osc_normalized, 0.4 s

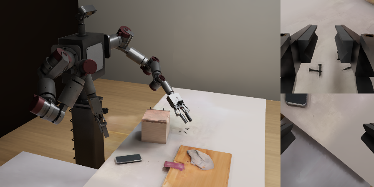R 313 -470 203, 29 -1 -96, 63 -75 20, 82. L 610 102 81, 66 -48 -58, -61 -79 -5, 24. Camera 933 -1681 912, -32 88 -34, 94 34 0

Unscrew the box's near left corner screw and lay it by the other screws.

[0.000, 0.000, 0.000, 0.000, 0.000, 0.000, -0.99, 0.047, 0.083, 0.152, 0.125, 0.066, -0.038, 0.39]
